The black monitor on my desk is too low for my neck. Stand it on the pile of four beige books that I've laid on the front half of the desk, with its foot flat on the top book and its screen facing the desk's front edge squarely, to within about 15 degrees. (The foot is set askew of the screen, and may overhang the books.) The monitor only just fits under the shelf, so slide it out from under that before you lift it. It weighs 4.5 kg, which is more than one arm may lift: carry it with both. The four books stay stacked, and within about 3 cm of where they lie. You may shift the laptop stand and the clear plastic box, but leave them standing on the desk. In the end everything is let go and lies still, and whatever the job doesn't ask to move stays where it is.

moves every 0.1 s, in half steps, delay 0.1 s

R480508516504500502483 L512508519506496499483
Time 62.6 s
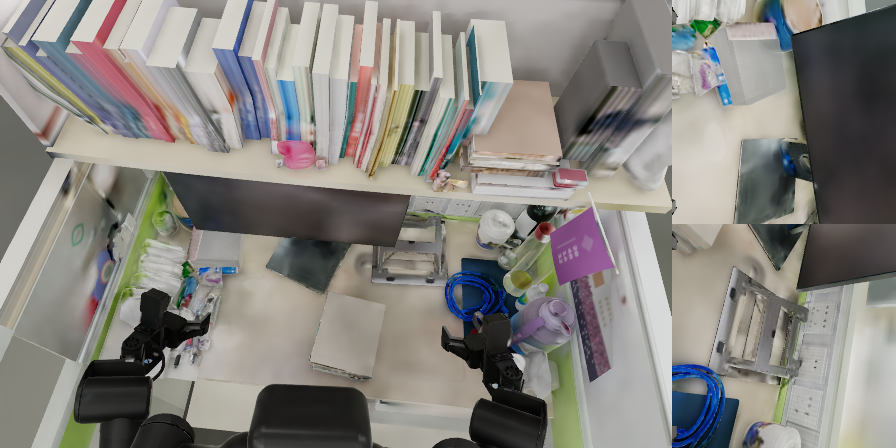C561 R581759330484556581598498520107e569753214 L420763340530559575593498465106e407751223

R459516532508500501483 L522518536512494497483
R444524542508500503479 L532524541514494495480
R442524544509500505489 L530526541514492497489
R440524544511500505494e492502503 L532524543514494495494e515508505
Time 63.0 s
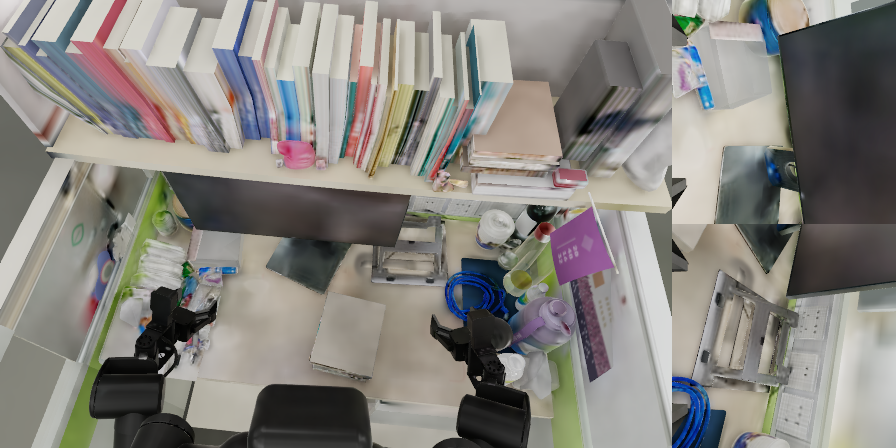C561 R573762337485552584598498519086e564755214 L423766348526552581595501469085e411753224

R464516526506500501500e514496497 L521516526508498495500e494500505
R466520522504498502492 L519518526508496499492
R455522537508500501492 L524520540512492499492
R442526544508500503494e499504514 L537528545514494495495
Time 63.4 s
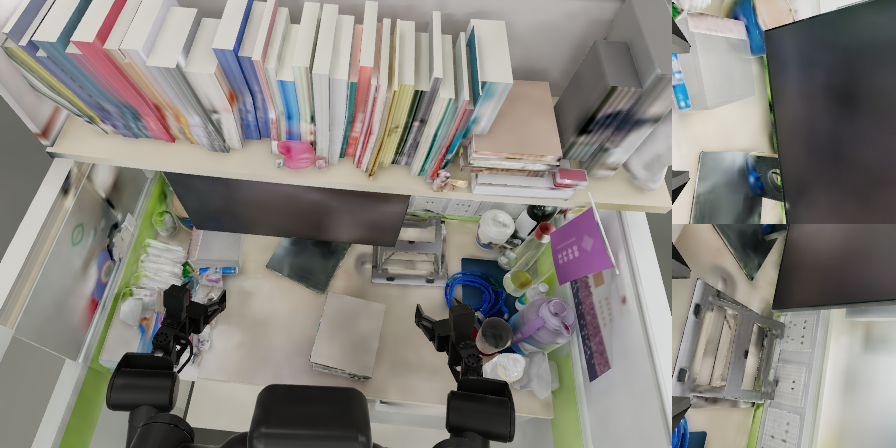C561 R565765343484546587598498519078e563755215 L427769355523544587596502473078e413754225

R460516526504498504500e521498508 L523516530508496497500e491500511
R462516526506498501492 L523518528508496497492e483500514
R455520537510500501492 L524518540514494499492
R440526542508498503494e504506524 L533530545514494497494
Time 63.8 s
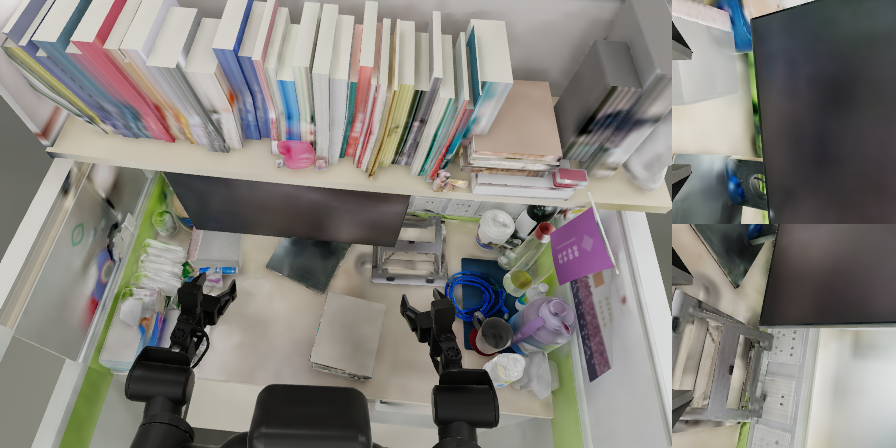C561 R556769350484540590598498518071e564756217 L432773362520536591597502478071e414756228

R464516526e526500517 L523518528508496497500e494504521
R464516526506498501492 L521516528508496497492e486502523
R454520539510500503492 L524518540514494499492
R442526544508500503494e502508538 L533526547516492496495
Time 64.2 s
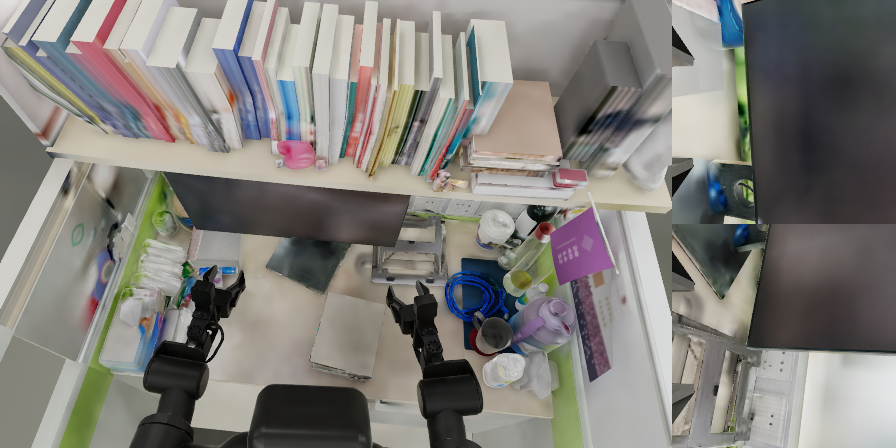C561 R548772357483535592598499519063e565757221 L436777369517528595598502482063e415757232

R465514528e523500528 L523516530508496495500e497504530
R464514526506498499492 L519514526508496497492e485500532
R453518537510500501492 L516512535514494499492
R440526544508500503494 L526522540514494497494
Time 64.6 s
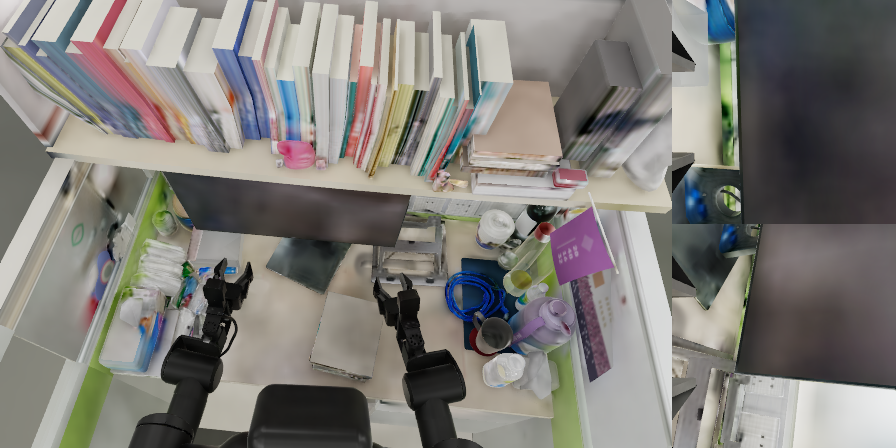C561 R539776364483529594598499518056e565758227 L440780376513519597599501487056e417759239

R463516528e516500537 L517512526510496497500
R467514529506500503500e524498540 L513510533e488498543
R460518542512500501500 L513512547502498500500e484498558
R445526548512500503500 L516512559504498502500
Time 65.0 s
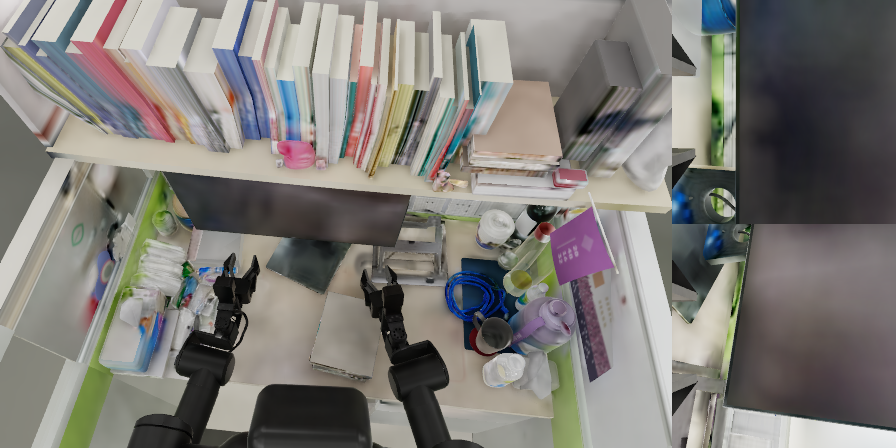C561 R531779371483523596598500517052e565759235 L443783383510514599599500490052e420760246

R465516530506500501500e502500542 L514508537
R478516538e513496553 L509506533
R480516556 L506508540e493492549
R471516567 L509506549e494490559
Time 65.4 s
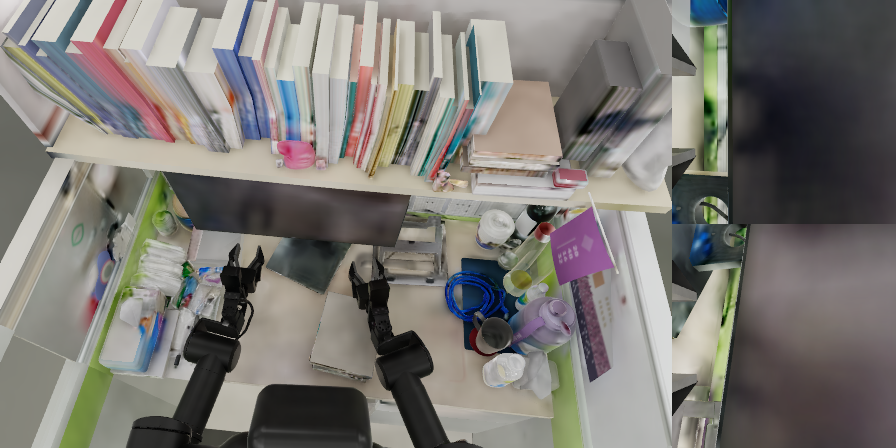C561 R524783379483520597599500517052e562759245 L445786391509513599600500491052e421760255

R482508542502498500500 L505502532
R488506539e509488551 L505502530502500500500
R492512545e512484559 L505506532
R493508549504500498500 L505502534e502490542
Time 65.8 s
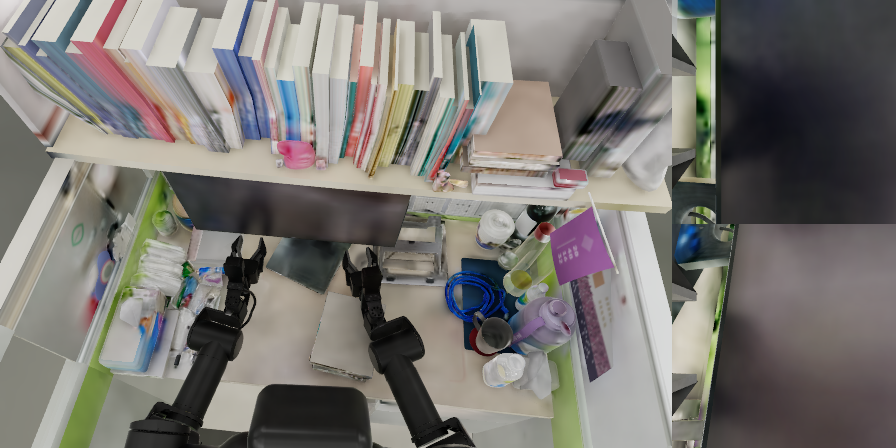C561 R521786388483519597598501518052e560758255 L446787398509512599600500491052e421758263

R495504531 L504498522e491490531
R492506523 L502500518
R494506523e510486535 L504502518
R494504523e514484537 L502502518502500500500
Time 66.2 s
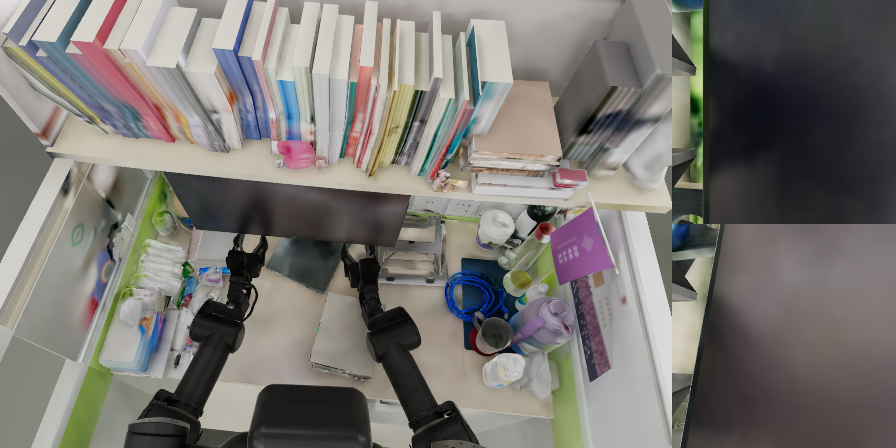C561 R520788395483518597599501517052e558756263 L447788403509512599600500491052e421757269

R498502520 L504500516
R498502516 L503502512e494492519
R497502508 L505498508e487492515
R497502508e510490519 L503498508
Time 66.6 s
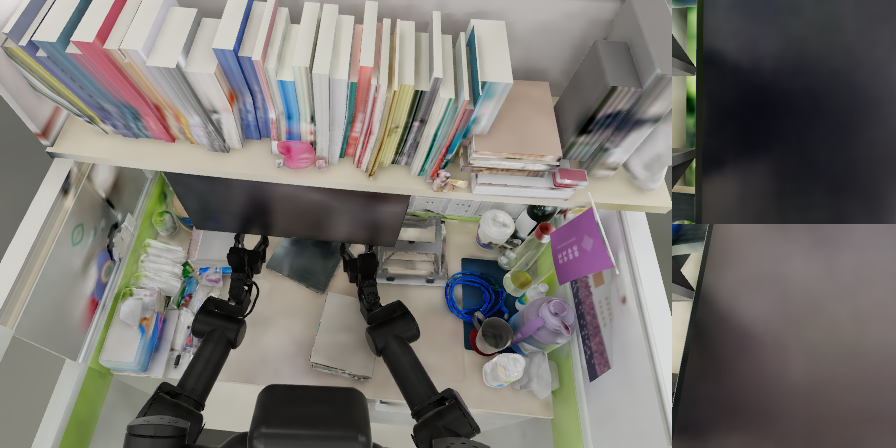C561 R519788398483518597599500517052e559754268 L447788405509511599600500491052e422756273

R497502510e512488523 L501500508
R499500512 L501500510
R499502512 L503500510
R499500508 L505498508
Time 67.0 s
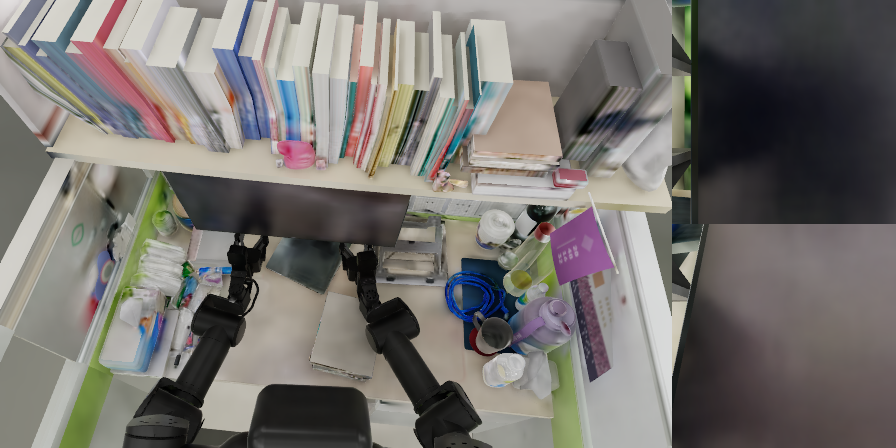C561 R519789400483518597598500517052e560752271 L447788407509511599600500491052e421755274

L502498504
hold
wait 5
R500496500502500502500 L500492504508500499500
R500490498506500501500 L503486508514500499500
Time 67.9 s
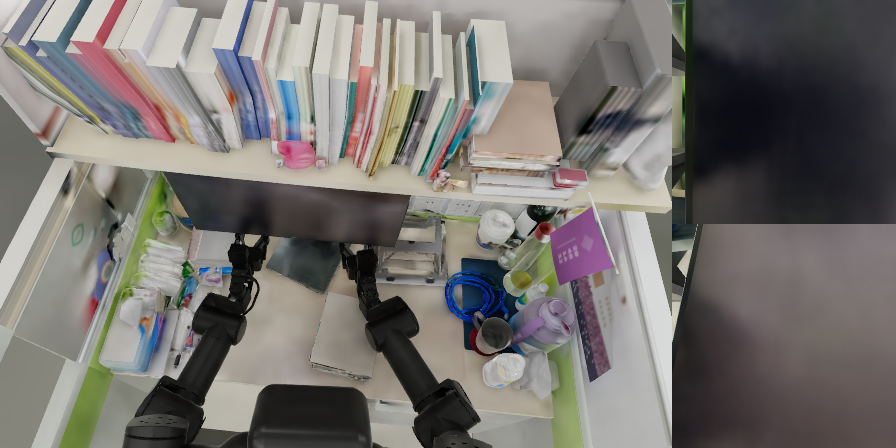C561 R519788401483517597598500517052e560752272 L447788408509510599600500491052e422755276

R502488500506500501500 L501488510512498499500
R502490498506500501500 L499486510512498499500
R502490500506500501500e511494509 L499484510514500499500
R500492500506500499500e513492511 L499486510514500499500e511486533
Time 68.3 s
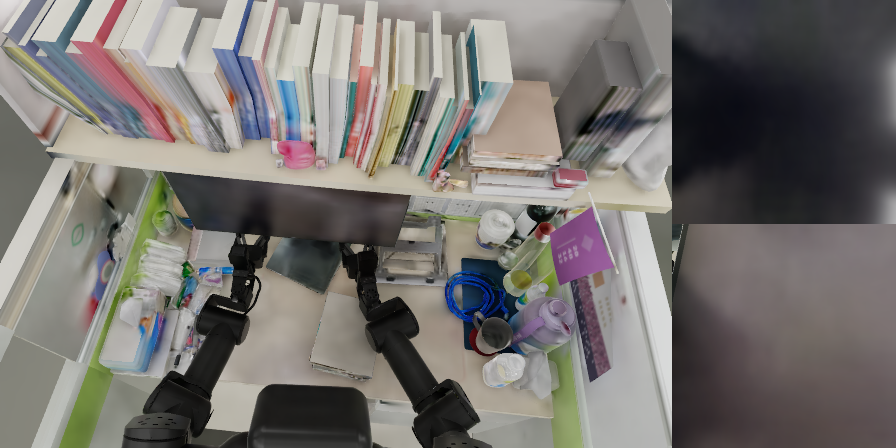C561 R519786401483512598598501517052e560752272 L448784409509499600600500491052e426754279

R502488502 L497488508508498499500e496488522
R502488500 L498488504
R504488500 L498490500
R502484502 L498492498
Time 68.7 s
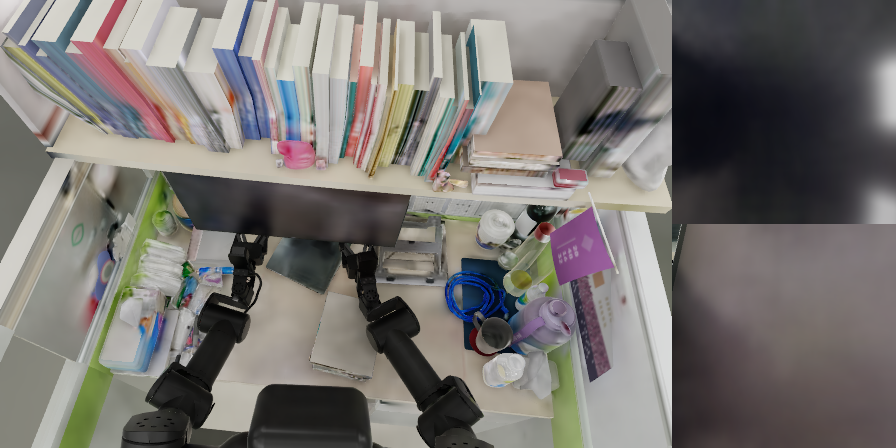C561 R518785401482512598598500518052e562751273 L448782411509495599600500491052e426752283

R502484502 L498492500
R502484502e511494507 L498492500
R502484502e509494507 L498492500
R500486504 L498492500
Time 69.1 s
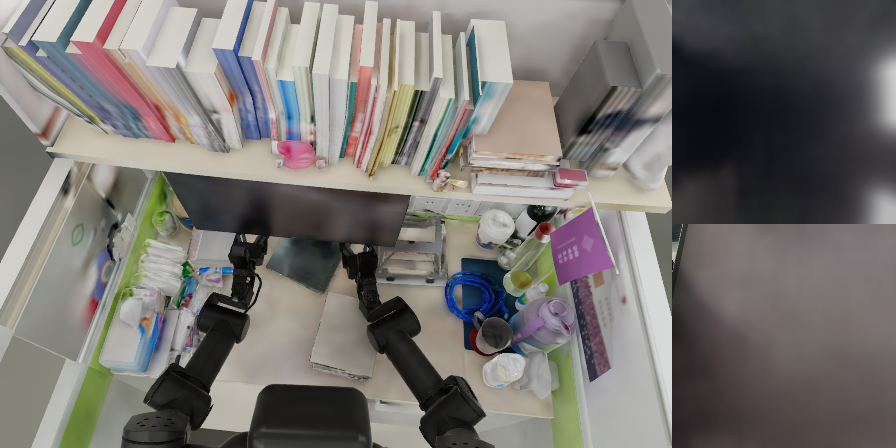C561 R519785400483512598598500518051e563751273 L448782410509496600600500491052e426753282

R500484504 L498492500
R500484504 L498492500
R500486504 L498492500
R500486504 L498492500
R500486504 L498488500
R500484504 L498484502
R500484504 L498482502
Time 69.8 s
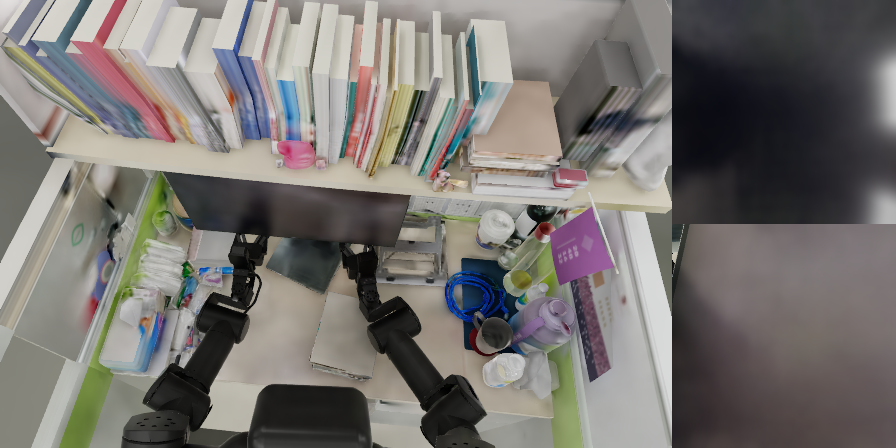C561 R519785400482512598598500518051e564751273 L448782410509496600600500491051e425753282

R500486504 L498480502
R500488502 L498480500
R500490500 L498480498e482496500
R495492494e513494505 L495480492e476498496
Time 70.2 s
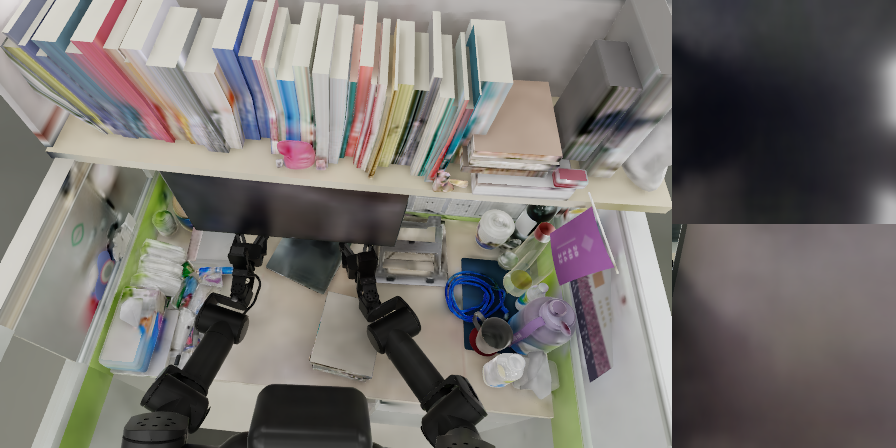C561 R518784400482512598598500518051e564751273 L447782410508497600600500492051e424753281

R493494489e514494503 L493482491
R484494483 L486482483
R480496480 L480484478
R473498471 L475484472
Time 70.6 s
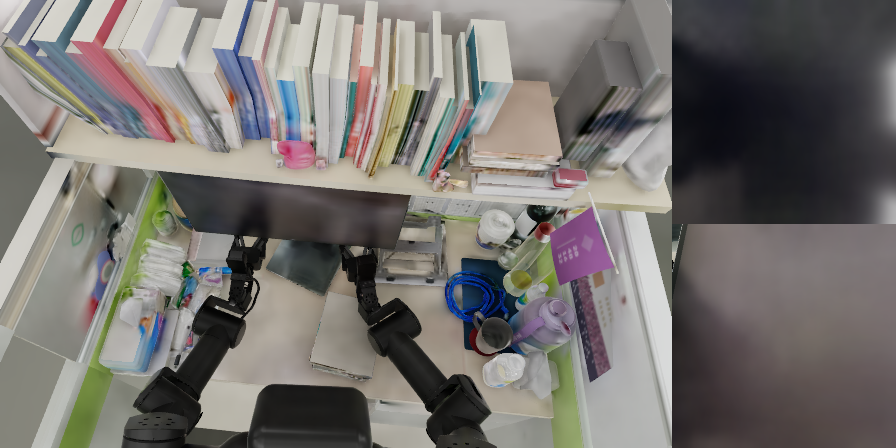C561 R519784398484511598599499516051e566750273 L447783407509497600600501491051e420753279

R500500500500500500500 L500500500500500500500
R500500500 L500500500
R500502498 L506496503
R500504496 L495498494
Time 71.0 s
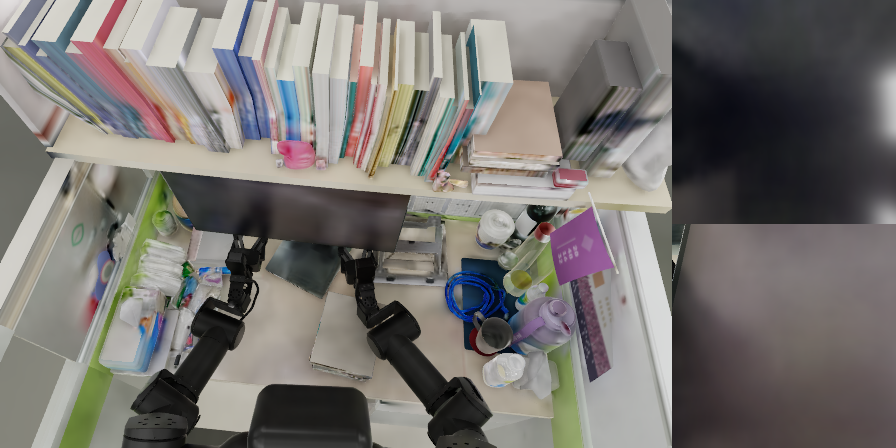C561 R518784396484511598599499516051e567751272 L447783405510497599600501490051e419753278

R498504500
R498506500
R498508498 L496498500
R498510498 L496498500
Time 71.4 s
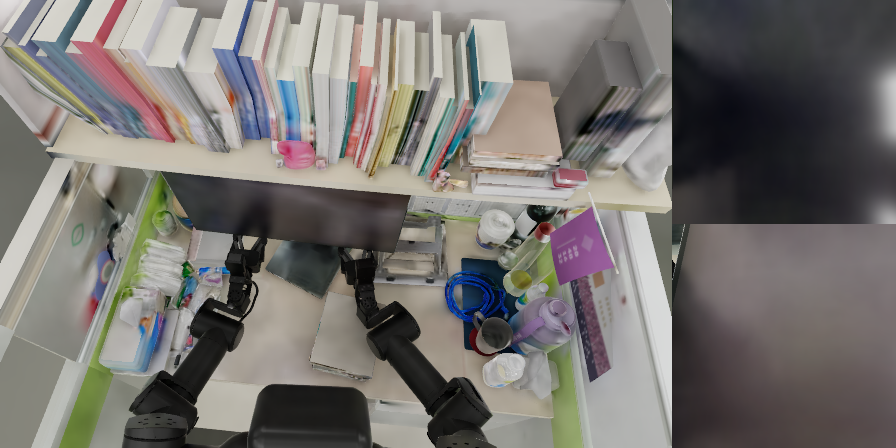C561 R518784396485510598599499516051e567751272 L447783405510497599600501490051e419753277

R498512498
R498514496
R497514494
R497514494
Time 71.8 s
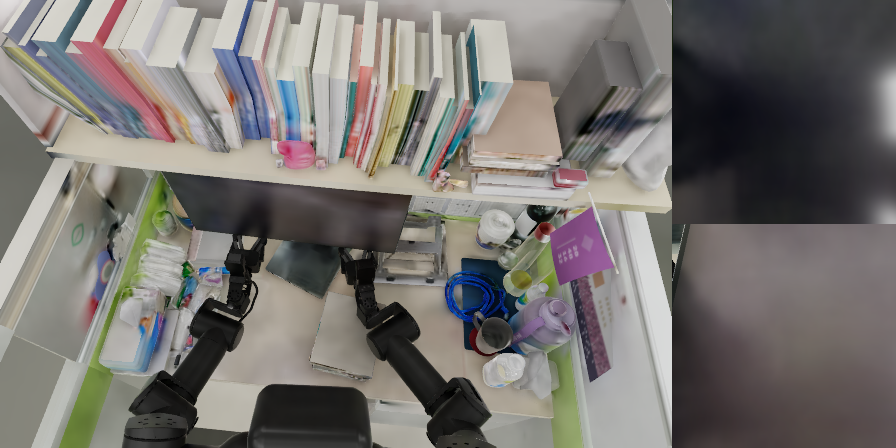C561 R518784396485510598599499515051e566751272 L446783405510497599600501490051e419753277

R495514494
R496516496
R496514496
R496516496
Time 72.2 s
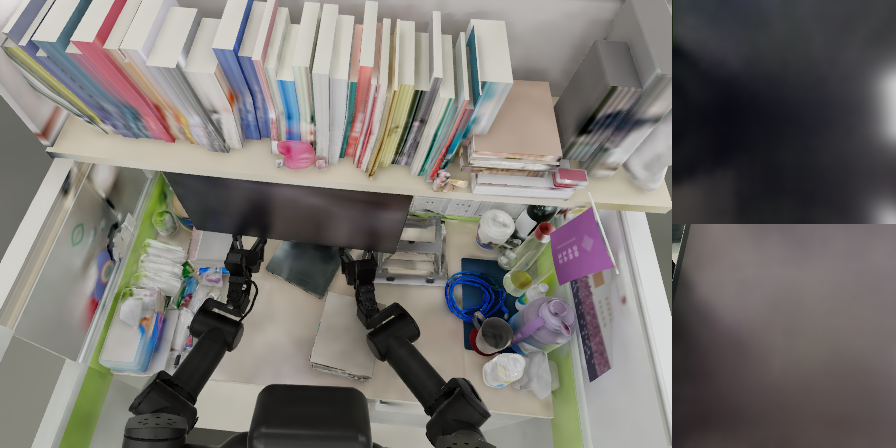C561 R519785396485509598599499515051e566751272 L446783405510497599600501490051e419753277

R496516496
R496516496
R495516494
R496512496 L500496500
R496512496
R498512496
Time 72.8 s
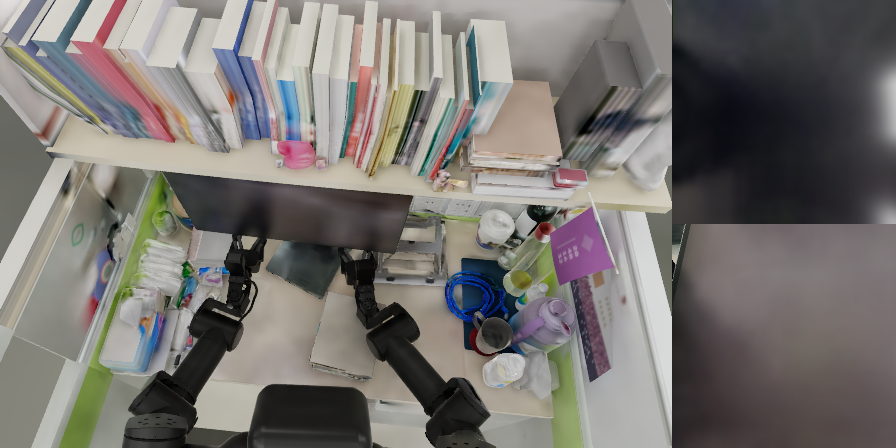C561 R518785396484510598599499516051e566751272 L446783405509497600600501491051e418753277

R500512496 L502496502
R498498496 L502484500
R498494498 L502480500
R498494498 L502480500
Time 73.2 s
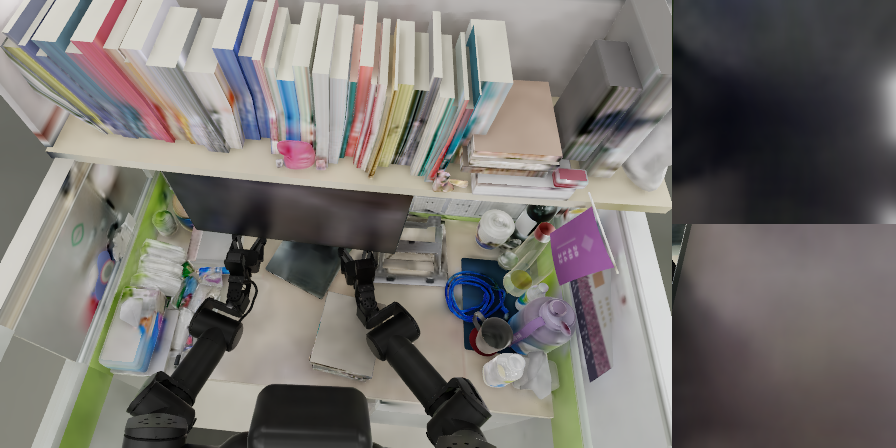C561 R518785396484511598599499516051e566751272 L446783405509499600600501491051e417753276

R498492498 L502478504
R498492498 L504478504
R498490500 L504478504506500497500
R498490500 L503476506506500497500
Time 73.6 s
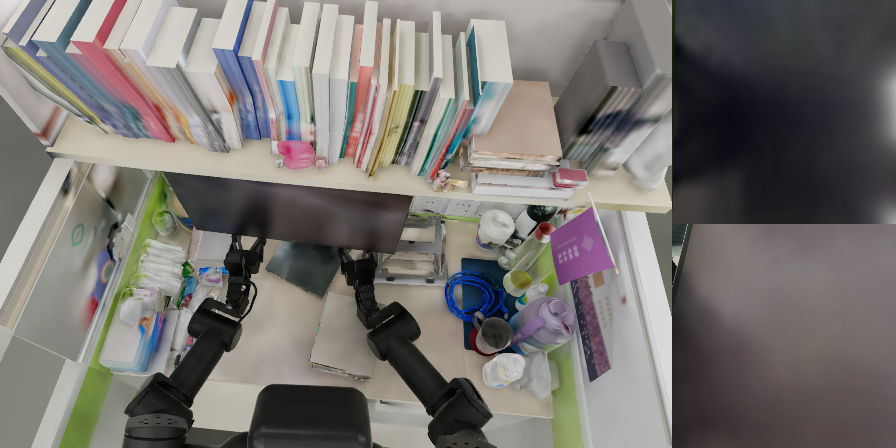C561 R518785396484512598599499516051e567751271 L446783404509500600600501491051e417753276

R498490500 L503476506506500497500
R498488500 L504476504506500497500
R498488500 L502478504
R498488502 L503480506
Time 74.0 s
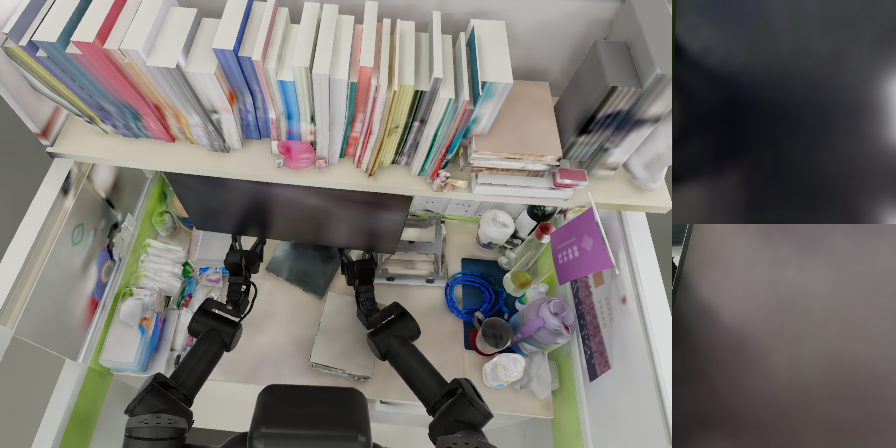C561 R518785395484512598599499516051e567751271 L446783404509499600600501491051e417753276

R498490502 L503486506
R498490502 L502490504
R498492502 L502492504
R498492502 L502494504
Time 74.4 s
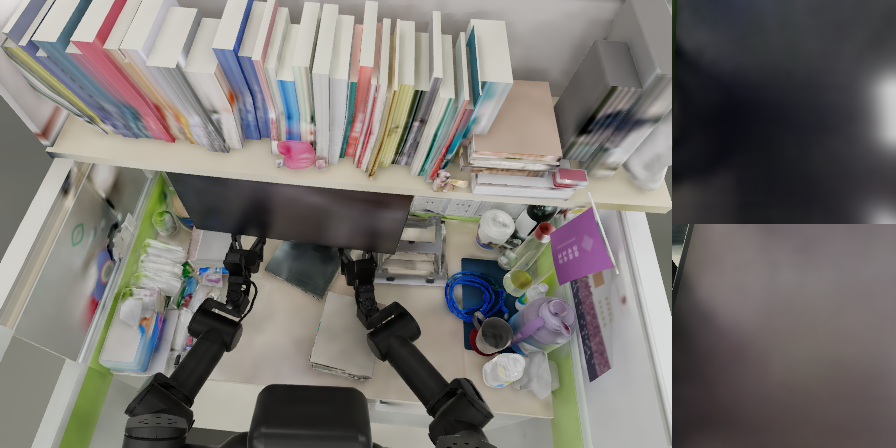C561 R518785395484512598599499516051e567751271 L446782404509498600600500491051e417753276

R498492500 L502494502
R496494498 L500494500
R496496496 L498496496
R493498493 L495498492
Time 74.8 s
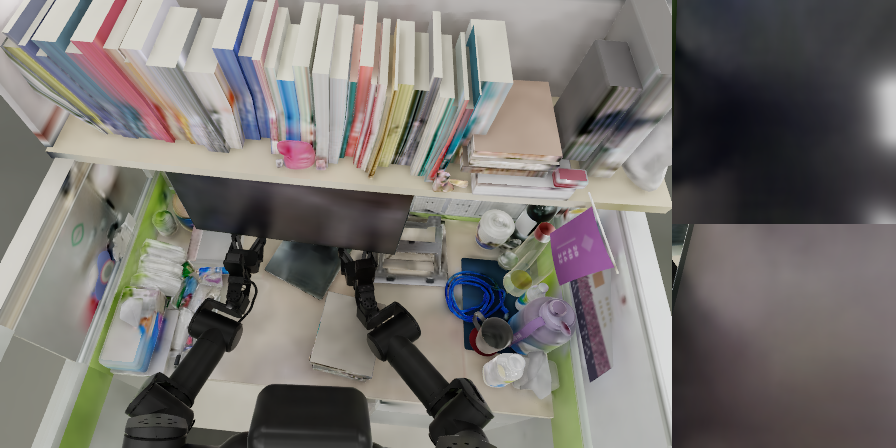C561 R518785395485512598599499516051e567751271 L446782404509498600600500491051e417754276

R489502489 L493500487
R486502485 L490502485
R484504482500496500500 L486502481500498500500
R482506480 L486502479
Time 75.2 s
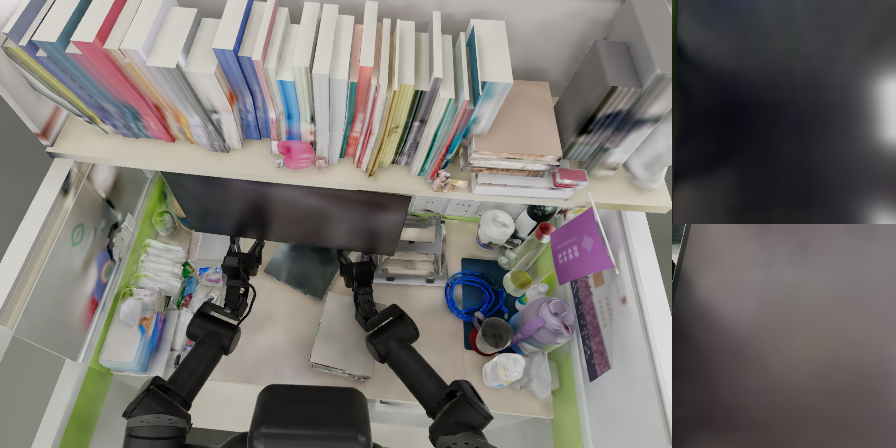C561 R517784394485511598599499515051e567751270 L445782402509498600600500491051e415754274

R482506478 L485504475500496502500
R479506476e510500495 L483506474
R477506474500496500500e512500495 L483506472
R477504474500494500500 L481504470500498500500
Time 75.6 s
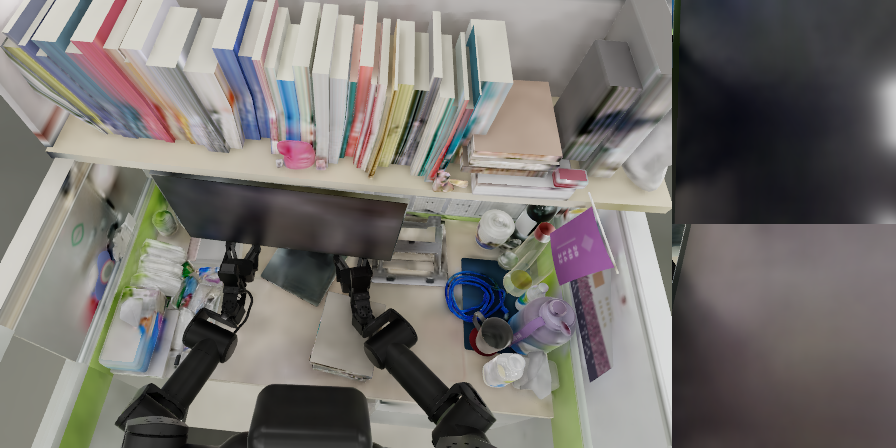C561 R514784390484511598599499516051e569752268 L442783397507497600600500493051e412754269

R477504472 L481504468
R477508468498496498500 L478504464500498500500
R476514466498494498500 L478506464500496500500
R475514466498494498500 L478506462
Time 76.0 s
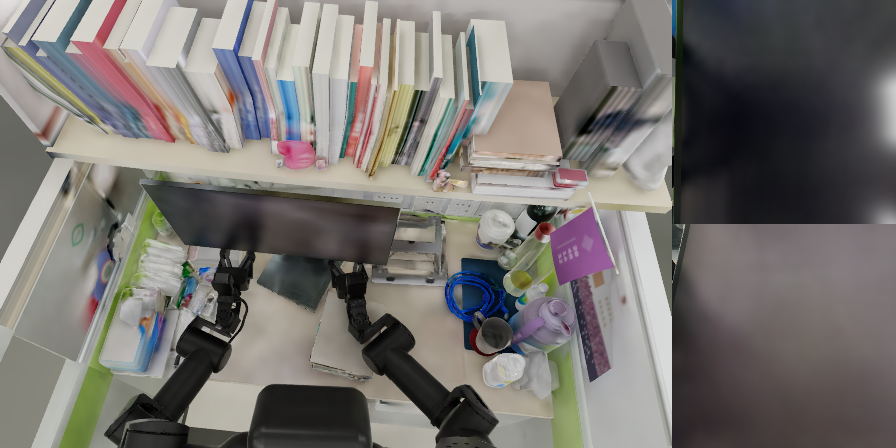C561 R511783385481510598598500519052e570752267 L438783391505497600600500495051e408754264

R475512466 L476508462
R475512466 L476508464498496502500
R479512476 L481508476
R484516478496496498500 L486508479
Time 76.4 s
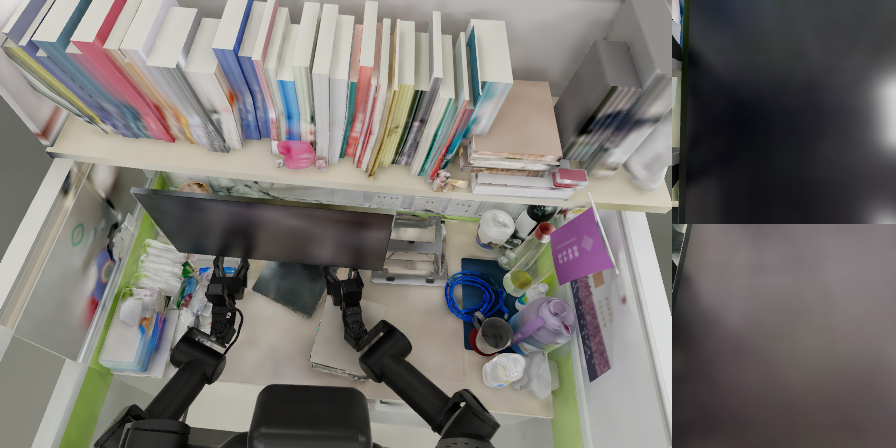C561 R507783380480509598598500520052e571753264 L435783385503497600600500497051e405754259

R486516477496496498500 L486508479
R484514478 L486510479e498502478
R486514483 L488510485e502502484
R488514485 L489510487
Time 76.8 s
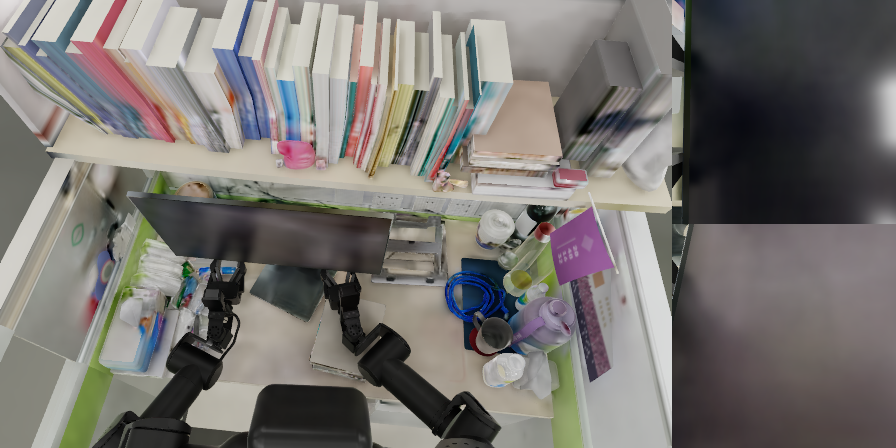C561 R505783378479510597598500521052e572753263 L433783382503497600600500497051e404754256

R488514485498496496500 L489510487498498502500
R486514483 L488510485
R488514483 L489510487
R488514485 L489510489
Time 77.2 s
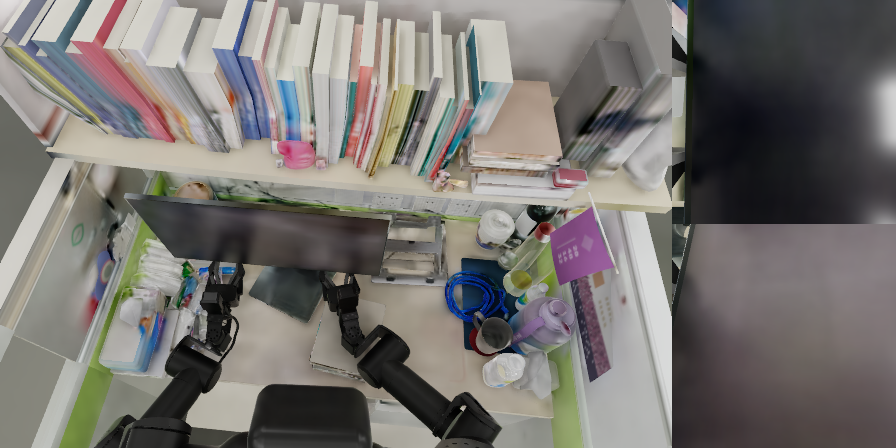C561 R504782376478509597598500522052e572753263 L432783380502497600600500498051e403754254

R488516485 L491510489
R491516487 L491510491
R491516489 L493510493
R491516491 L493510495
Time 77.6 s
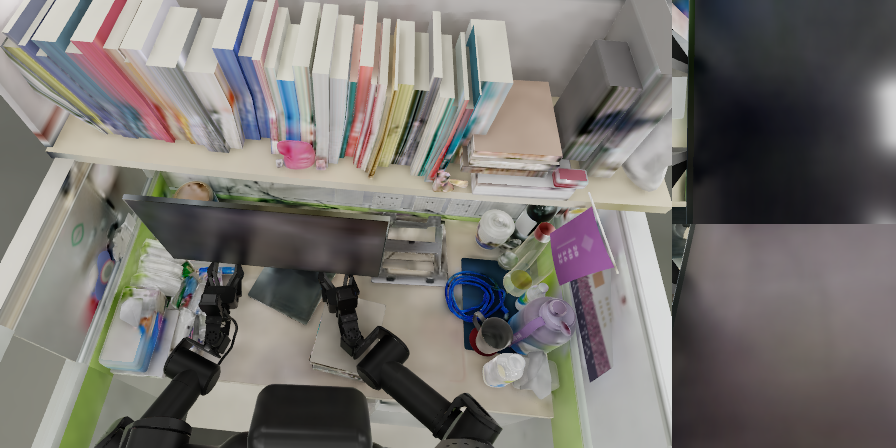C561 R504782376478509597598499522052e572753262 L432783379502496600600500498051e403753253

R491514491 L493510495
R500500500500500500500 L500500500500500500500
hold
R500504500 L500502500
R500506500 L500504500
R500508500 L500506500
R500510498 L500508500
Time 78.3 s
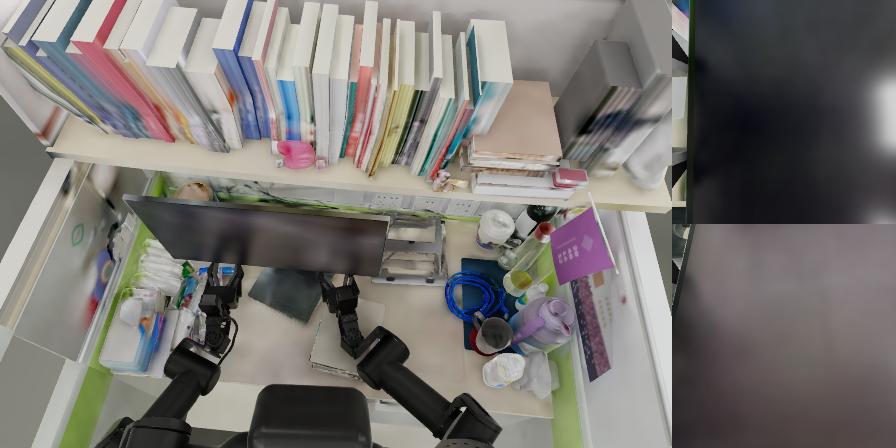C561 R504782376478509597598500522052e572753262 L432783379502496600600499498051e403754253

R500510498 L500510502
R500512498 L500512502
R500514496 L500514500
R500516496 L500516498
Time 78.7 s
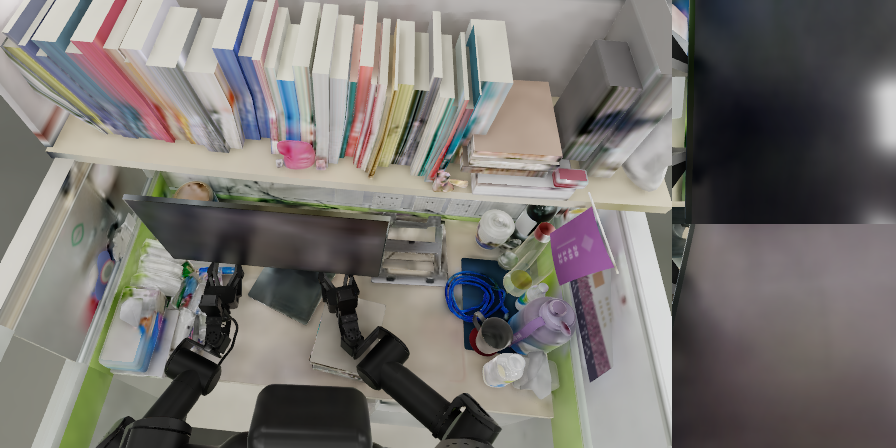C561 R504782376478508597598500522052e572753262 L432783379502495600600499498051e404754254

R500518496 L500518498
R500518496 L500520498
R499520494 L500522498
R499520494 L500524496
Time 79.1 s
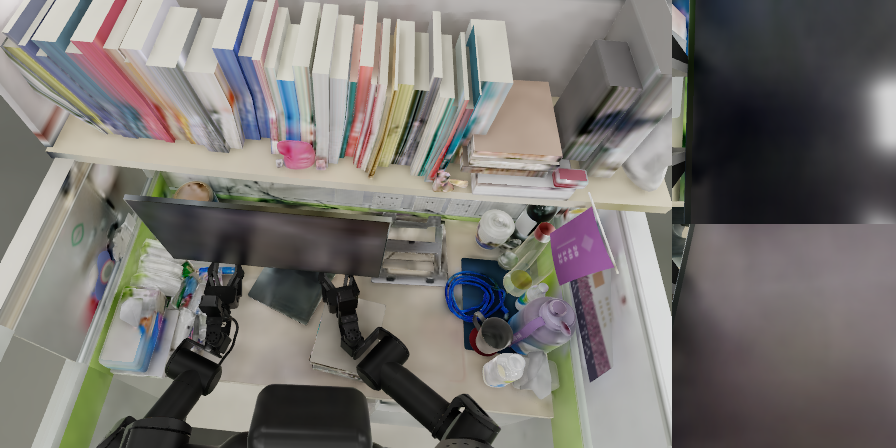C561 R504782376478508597598500522052e571753262 L432783379502494600600499498051e404754254

R499520494 L500524496
R499520494 L498524496494500503500
R499520494 L498524496494500503500
R499520494 L500524496494500503500
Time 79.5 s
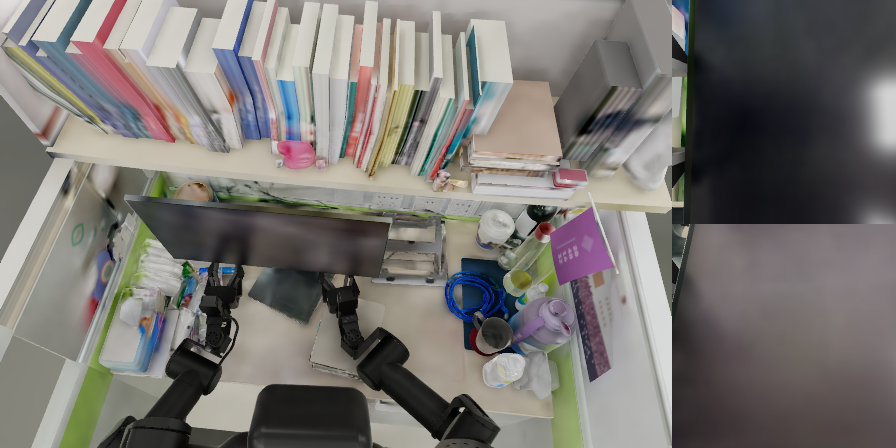C561 R504783376478507597598500522052e571753262 L432783379503493600600499497051e404754254

R499518494 L499524494494500501500
R499518494 L499524494494500501500
R497516494 L501522494494500501500
R497514494 L502516496
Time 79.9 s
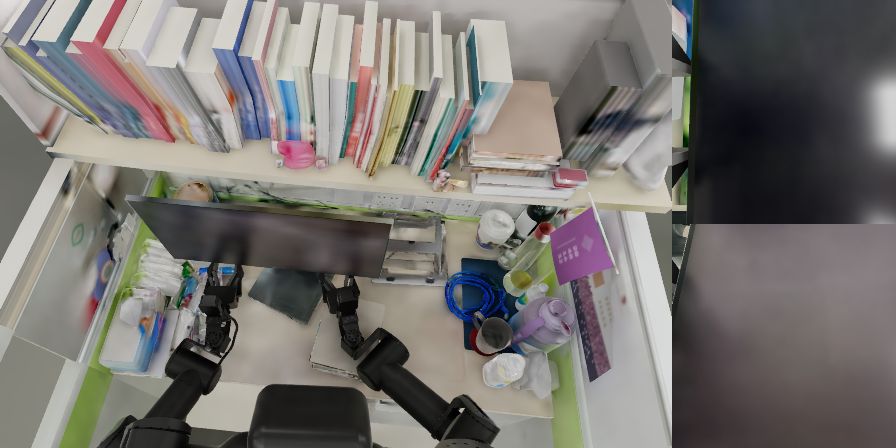C561 R504783376478508597598500522052e571754262 L431784379502494600600500498051e405754254

R497514494 L502510496
R497514494 L502506498
R497514494 L502504498
R498512496
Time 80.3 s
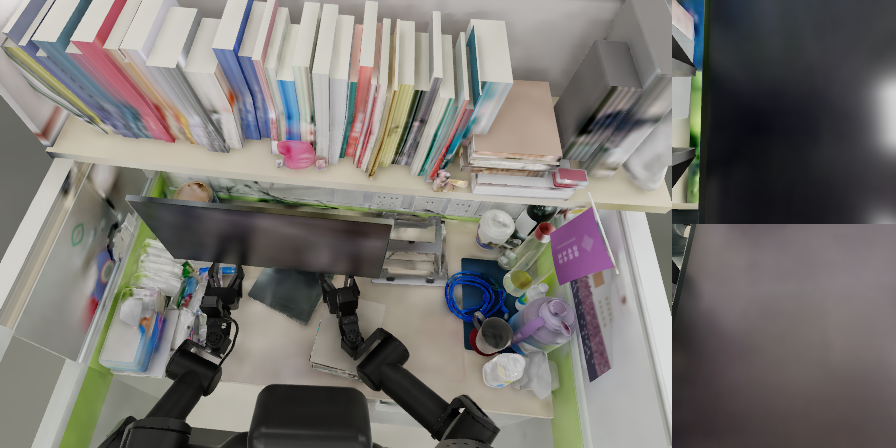C561 R504783376478508597598500522052e571754262 L432785379502496600600500498051e405754254

R498512496
R498512496
R498510496
R498510496
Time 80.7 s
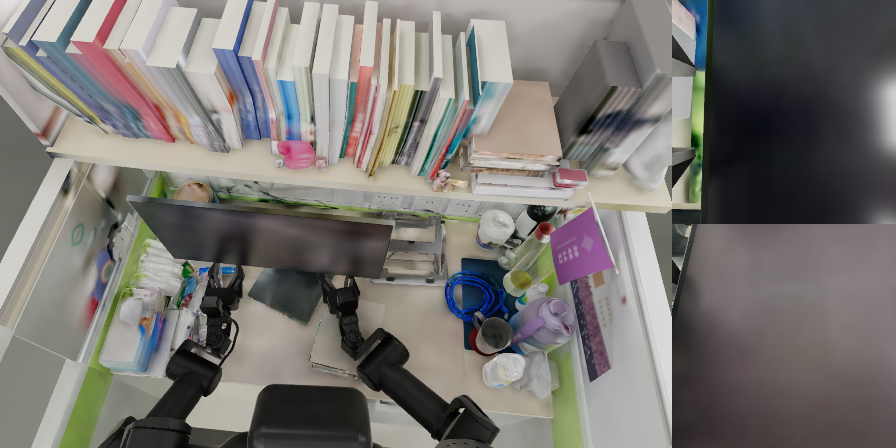C561 R505784375478508597598500522052e571754262 L432786379502496600600500498051e405754254

R498508496
R498514496494500499500
R497520494490500497500
R500524496490500497500 L506504501501502508500
R504530498492500497500 L514506503504504516500
R504530498492500497495 L525508508507504525500
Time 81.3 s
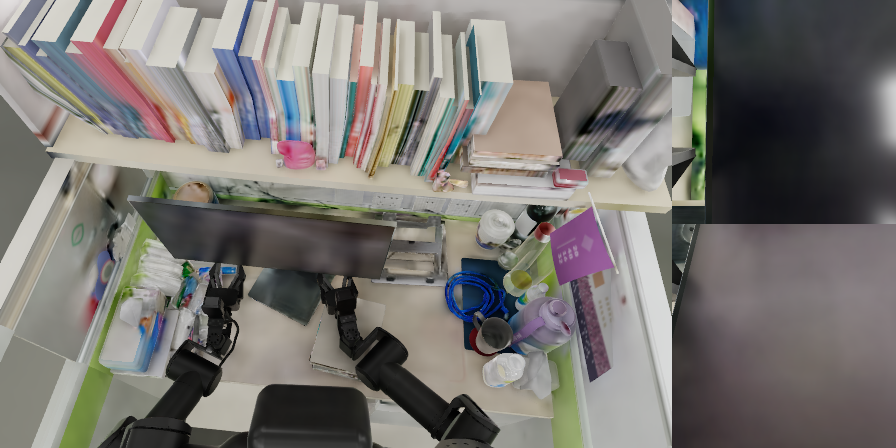C561 R503785375478511597597500522052e571754262 L433786378504495600600503496051e405754254

R504528496494500497495 L531508509507506529500
R498524496494498497492 L535508509507508531500
R494524497494498497495 L533510511510508535500
R490524497494498497493 L535510511510508535500
